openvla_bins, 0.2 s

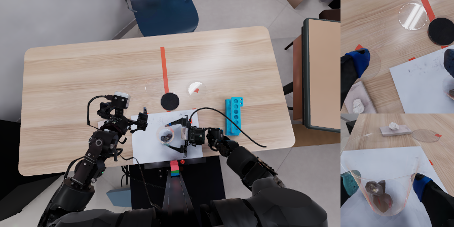R -13 87 692, -98 -2 18, 5 -98 20, 67. L -139 -24 607, 19 -53 82, 97 26 -5, 91. Camera 752, 0 -19 -98

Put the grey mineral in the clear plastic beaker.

128 128 128 129 128 128 255 128 128 128 128 128 128 255
